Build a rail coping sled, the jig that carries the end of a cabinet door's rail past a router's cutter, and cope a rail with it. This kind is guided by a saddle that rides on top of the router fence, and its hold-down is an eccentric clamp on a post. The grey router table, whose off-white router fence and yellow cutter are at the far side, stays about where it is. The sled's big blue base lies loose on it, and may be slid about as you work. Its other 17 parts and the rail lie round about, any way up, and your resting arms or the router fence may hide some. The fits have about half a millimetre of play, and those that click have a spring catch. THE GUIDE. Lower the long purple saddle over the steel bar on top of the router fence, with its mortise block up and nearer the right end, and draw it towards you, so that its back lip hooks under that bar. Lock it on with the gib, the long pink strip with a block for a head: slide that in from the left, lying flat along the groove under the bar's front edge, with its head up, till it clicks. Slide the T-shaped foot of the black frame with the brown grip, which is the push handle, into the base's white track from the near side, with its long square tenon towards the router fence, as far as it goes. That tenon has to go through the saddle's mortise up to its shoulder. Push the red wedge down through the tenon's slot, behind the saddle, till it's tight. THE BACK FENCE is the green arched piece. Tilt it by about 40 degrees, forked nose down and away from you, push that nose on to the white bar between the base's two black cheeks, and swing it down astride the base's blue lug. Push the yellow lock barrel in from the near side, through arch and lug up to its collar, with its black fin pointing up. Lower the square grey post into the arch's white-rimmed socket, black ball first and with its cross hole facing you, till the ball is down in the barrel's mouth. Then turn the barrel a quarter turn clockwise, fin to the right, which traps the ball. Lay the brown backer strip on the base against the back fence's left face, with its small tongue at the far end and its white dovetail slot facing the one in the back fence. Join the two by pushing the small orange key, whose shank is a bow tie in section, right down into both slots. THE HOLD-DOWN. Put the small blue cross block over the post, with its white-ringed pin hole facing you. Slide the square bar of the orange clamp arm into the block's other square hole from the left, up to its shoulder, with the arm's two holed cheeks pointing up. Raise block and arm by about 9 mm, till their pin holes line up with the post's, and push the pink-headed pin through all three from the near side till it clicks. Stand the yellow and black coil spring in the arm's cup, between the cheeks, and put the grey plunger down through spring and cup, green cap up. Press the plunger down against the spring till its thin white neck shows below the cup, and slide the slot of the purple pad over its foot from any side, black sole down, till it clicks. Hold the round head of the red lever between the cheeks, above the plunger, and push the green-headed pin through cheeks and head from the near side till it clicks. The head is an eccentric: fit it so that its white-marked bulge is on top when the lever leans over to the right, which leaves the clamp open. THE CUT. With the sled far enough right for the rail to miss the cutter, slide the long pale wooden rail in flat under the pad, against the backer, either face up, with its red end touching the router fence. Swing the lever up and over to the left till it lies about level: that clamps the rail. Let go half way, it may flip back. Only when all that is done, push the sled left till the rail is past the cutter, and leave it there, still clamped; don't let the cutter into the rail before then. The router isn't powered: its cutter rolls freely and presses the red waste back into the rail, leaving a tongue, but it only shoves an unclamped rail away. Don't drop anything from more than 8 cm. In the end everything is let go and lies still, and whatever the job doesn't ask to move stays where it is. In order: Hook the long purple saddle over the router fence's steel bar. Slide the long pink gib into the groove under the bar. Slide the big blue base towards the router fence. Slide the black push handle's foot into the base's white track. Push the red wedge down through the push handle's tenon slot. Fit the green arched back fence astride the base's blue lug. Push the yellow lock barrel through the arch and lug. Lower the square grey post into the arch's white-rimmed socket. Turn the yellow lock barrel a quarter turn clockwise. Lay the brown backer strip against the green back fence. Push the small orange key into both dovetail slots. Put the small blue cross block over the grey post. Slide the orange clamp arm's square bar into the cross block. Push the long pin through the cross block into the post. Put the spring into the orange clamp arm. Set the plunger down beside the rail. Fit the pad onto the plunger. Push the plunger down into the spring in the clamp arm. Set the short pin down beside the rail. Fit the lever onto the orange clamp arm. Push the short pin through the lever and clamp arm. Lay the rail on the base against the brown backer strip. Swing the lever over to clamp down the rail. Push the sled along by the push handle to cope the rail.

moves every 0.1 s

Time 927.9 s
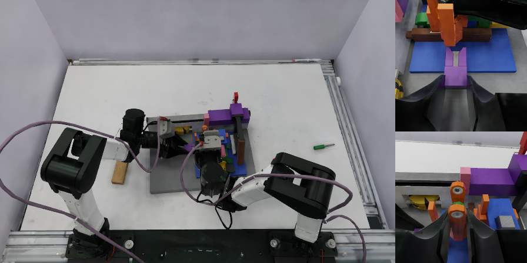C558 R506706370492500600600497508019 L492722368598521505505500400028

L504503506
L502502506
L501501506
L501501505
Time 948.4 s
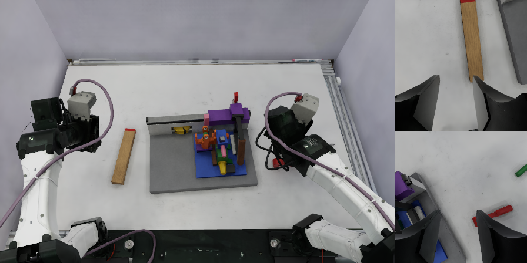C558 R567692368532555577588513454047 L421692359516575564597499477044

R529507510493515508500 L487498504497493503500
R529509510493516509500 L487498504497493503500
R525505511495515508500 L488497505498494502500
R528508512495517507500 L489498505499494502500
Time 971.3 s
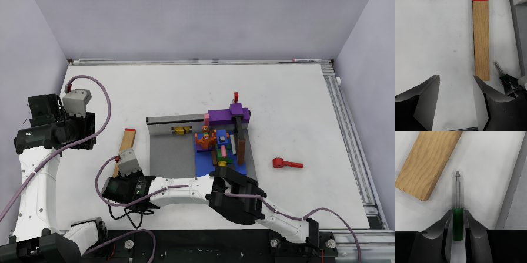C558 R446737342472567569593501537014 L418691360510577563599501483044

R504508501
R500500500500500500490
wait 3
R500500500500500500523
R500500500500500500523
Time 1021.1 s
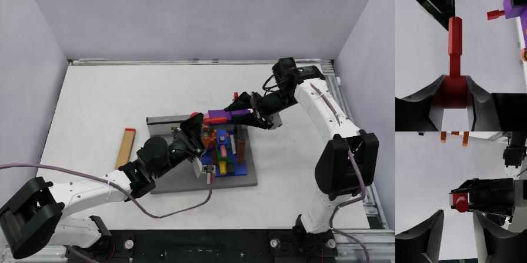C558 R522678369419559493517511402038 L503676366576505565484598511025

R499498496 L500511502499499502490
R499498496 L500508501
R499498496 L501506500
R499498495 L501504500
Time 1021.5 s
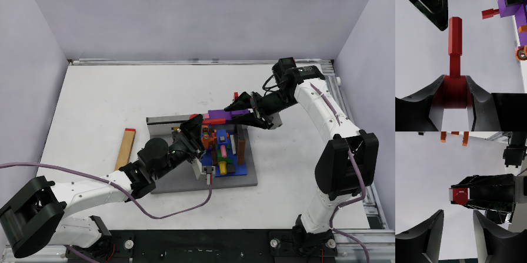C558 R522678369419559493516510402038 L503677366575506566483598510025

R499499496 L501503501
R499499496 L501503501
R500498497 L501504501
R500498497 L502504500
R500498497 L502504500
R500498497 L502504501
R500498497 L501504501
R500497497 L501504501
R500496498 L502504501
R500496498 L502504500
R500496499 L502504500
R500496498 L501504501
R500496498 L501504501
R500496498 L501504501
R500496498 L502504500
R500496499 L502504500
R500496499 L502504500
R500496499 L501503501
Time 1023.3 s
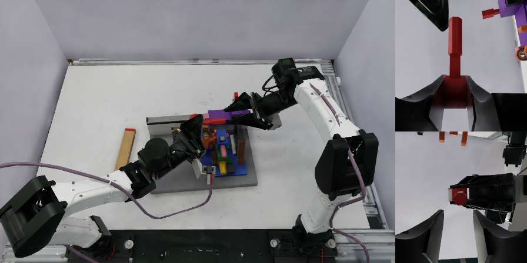C558 R522678369419558492517510402038 L503678366575506566483598510025

R500496499 L501503500
R500496500 L501503500
R500496500 L501503500
R500496499 L501502500
R500496499 L501503500
R500496499 L501503500
R500496500 L501503500
R500496500 L501503500
R500496500 L501502500
R500496500 L501502501
R500496500
R500496500
R500496500
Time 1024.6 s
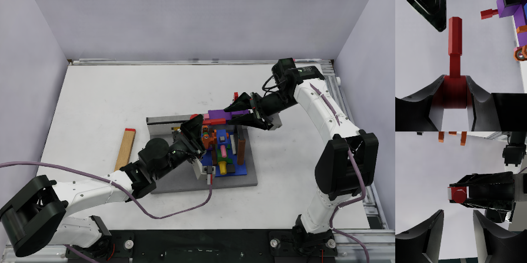C558 R522678369419558492517509402038 L503678367575507566483598510025

R500496500
R500497500
R500498500
R500498500
hold
R494501499501499499500
R488504497501498499500
R484507496
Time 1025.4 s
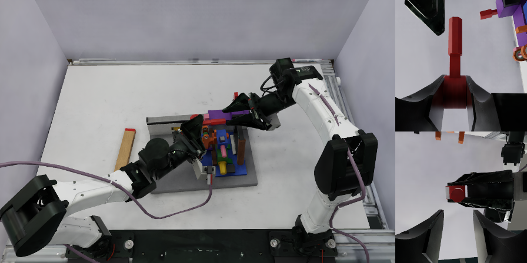C558 R520677368419558490518509402038 L503678367575507566482598510025

R485509498500499499500
R491510501
R494514502
R494516501
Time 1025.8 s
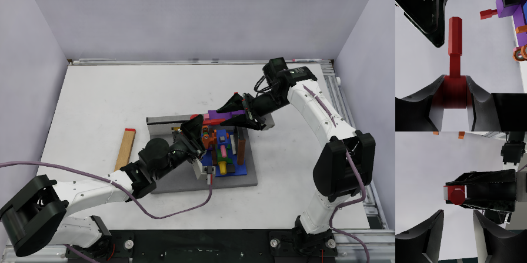C558 R516677367419558490519510402038 L503678367575507566482598510025

R494517500
R493516500
R494516501
R495515501
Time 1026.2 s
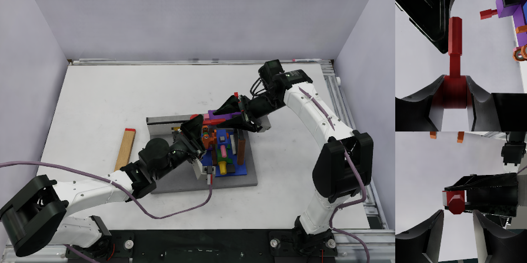C558 R514679367419557489520509402038 L503678367575507566482598510025

R496515501
R499514501
R500513501500501497500
R501513501500501497500
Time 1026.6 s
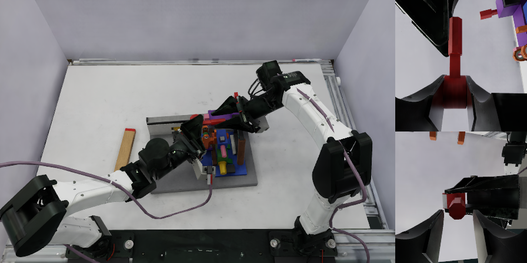C558 R513679367419557489519509402038 L503678367575507566482598510025

R502512501500501497500
R502513501500501497500
R502513501500501497500
R502513501500501497500
R502512501500501497500
R502513501500501497500
R502511501500501497500
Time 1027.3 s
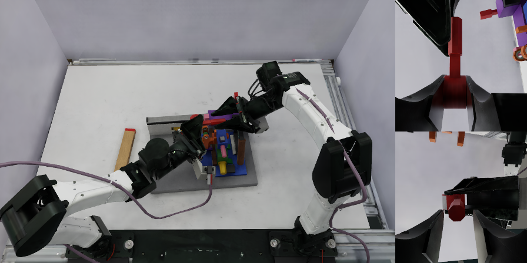C558 R513680367419557489519509402038 L503678367575507566482598510025

R502510501500501497500
R502510501500501497500
R502510501500501497500
R501510501500501497500
R502510501500501497500
R502510501500501497500
R502510501500501497500
R502510501500501497500
R502510501500501497500
R502510501500501497500
R502510501500501497500
R501509501
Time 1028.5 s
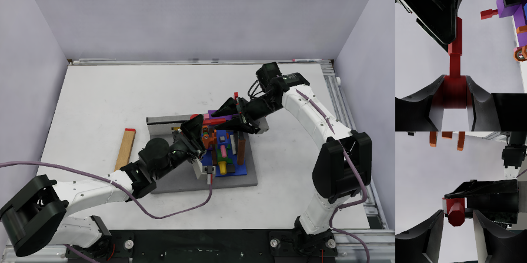C558 R513681367419558490519509402038 L503678367575507566483598510025

R501506501
R500502501
hold
R500501500500500500462
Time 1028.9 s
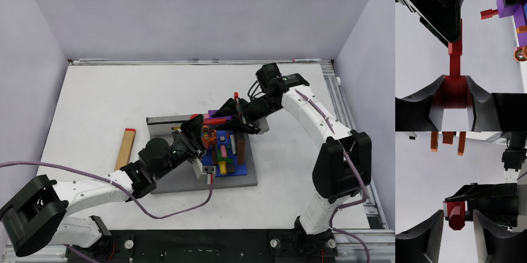C558 R513682367420559490519509402031 L503678367575507566483598510025

R500500500500500500462
R500500500500500500475
R500500499500499500485
R500500499500499500484
R500500499500499500484
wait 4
L500500500500500501514
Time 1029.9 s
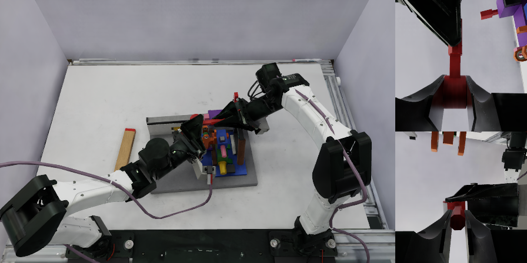C558 R513682367420559490519509402016 L504678367575507566483598510025

L500501500500500501514
L500500499500500500513
L499502499
L499503499
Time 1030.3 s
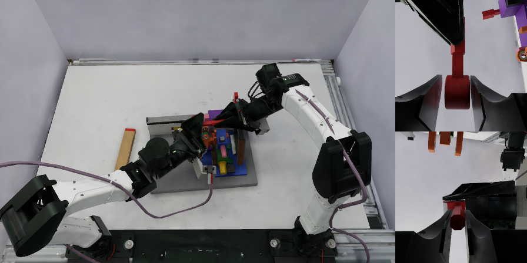C558 R513683366420559489519508402016 L504678367575506566483598511037

R499500502 L499503499
R499500502 L499503499
R499499502 L499503499
R499500502 L499503499
R499499502 L499503499
R499499502 L499503499
R499499502 L499503499
R499500502 L499503499
R499499502 L499503499
R499499502 L499503499
R499500502 L499503499
R499499502 L499503499
R499499502 L499503500
R499500502 L499502500
R499500502
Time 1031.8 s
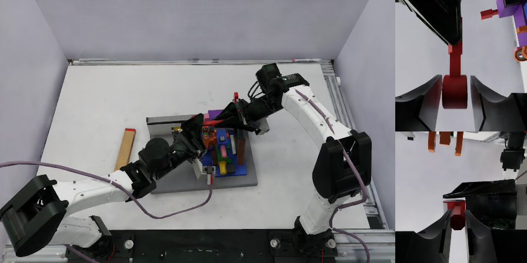C558 R513683366420559489519508402016 L503678367575507566482598510037

R499499502
R499500502
R499499502
R499499502
R499500502
R499500502
R499499502
R499499502
R499500502
R499500502
R499499502
R499500502
R499499502 L493499493
R499499502 L486498487
R499499502 L477497480
R499499502 L473496476
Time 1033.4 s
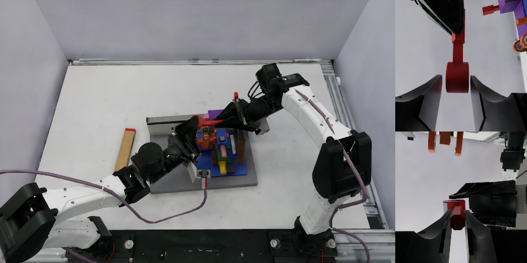C558 R513682366420559489520508402016 L499677363575504565484598512037

R499499502 L473502481494498501500
R500500503 L475508488490495502500
R501500503504500499490 L474512496484492501500
R501500504507500499490 L471521500478489501500
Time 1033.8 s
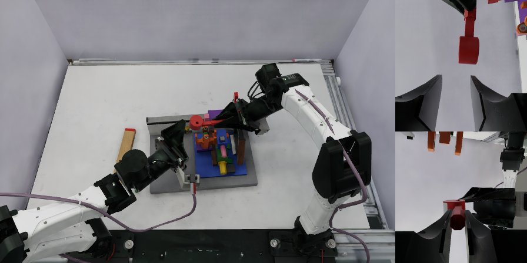C558 R513683366420560489520509402016 L491674358573504568488599506037

R502500504513499499490 L468524503474487500500
R502499504518497500490 L467521503473486498500
R503498503523496500490 L465516505474484496500
R504497501526496499490 L464514506475483495500
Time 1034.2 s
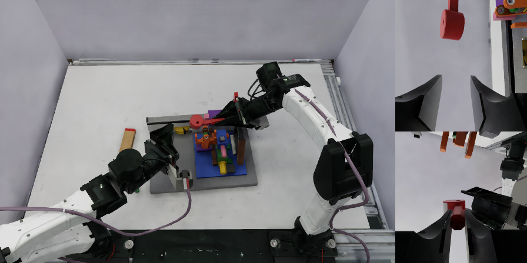C558 R513682368421561496522522405016 L482678358566516573494598484037

R504498501528496499490 L463514505475483494500
R504498502530496498490 L464514504475483494500
R503499503531496498490 L464513503475482493500
R503500504531496498490 L465512501476482492500
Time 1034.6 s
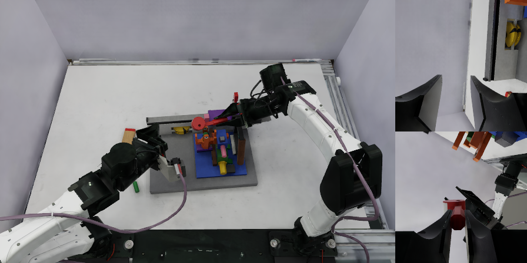C558 R515682368422562508526544414016 L472680359556527578506593464037

R503500505531496498490 L465512500476482492500
R504499506532497498490 L464512500477482491500
R503498507532497498490 L464511499478482490500
R503497507533498498490 L466510498478482489500
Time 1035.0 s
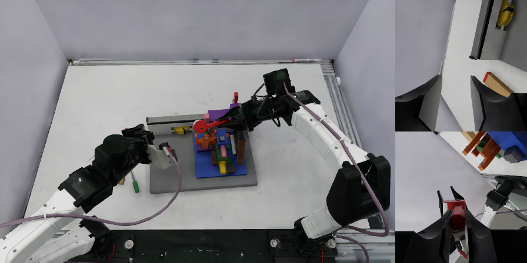C558 R516682368423560520530563428016 L461683360543538582523583450037

R503496508533498498490 L469510496479483489500
R503496509533499498490 L471508496479484488500
R503495510534500498490 L472509496480484488500
R503495510534500498490 L473510496480484487500
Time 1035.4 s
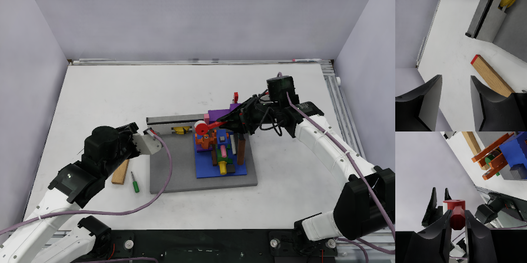C558 R517682368424555533533578447016 L451684361533545583543571444037

R503494510535500498490 L475511495480485487500
R504492511535501498490 L475511495480485486500
R503491511535502498490 L476510495481485486500
R503490511534502498490 L477509494481484485500
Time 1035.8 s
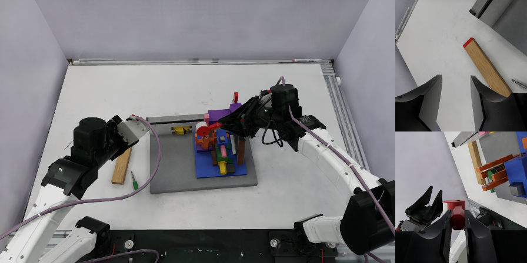C558 R518683368425547546536588468016 L442686361524554581562556445037

R503489511533503499490 L478508494482484485500
R504488512532503499490 L478508494483484484500
R504488511531504499490 L479508494484484484500
R503487511530504500490 L480507493485485484500
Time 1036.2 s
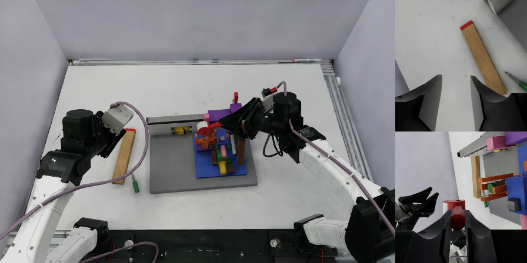C558 R518683370426538556538592488016 L433689361516562577579539452037

R503487509528504500490 L483505494485486485500
R504486509527504500490 L484504494486486485500
R504486508525504501490 L486504494487487486500
R504485508524504501490 L486504494488488486500
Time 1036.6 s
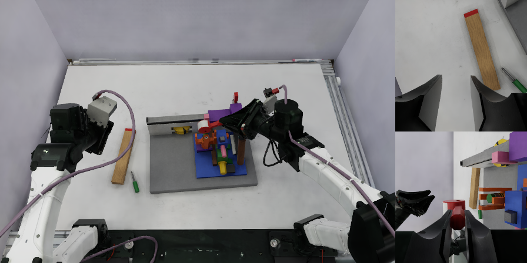C558 R519683371428529563539592503016 L426690361511568573590525464037

R503486507521504501490 L488504494489489487500
R503487506520504501490 L489503495490490488500
R503491505516504502490 L493502494491492489500
R503496504513503502490 L495501495493493490500
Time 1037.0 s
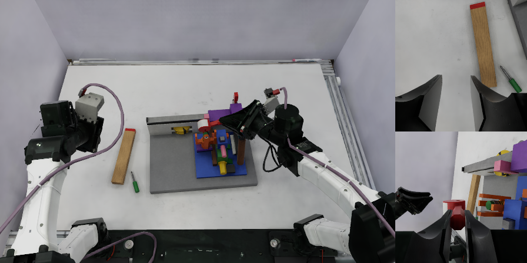C558 R519683371428522566540591512016 L421692361509571569596514474037

R503497503510503502490 L497500495494495492500
R502497503509503502490 L497499495494496492500
R502499503508502502490 L497499496494496493500
R502498503507502502490 L497499496494496493500
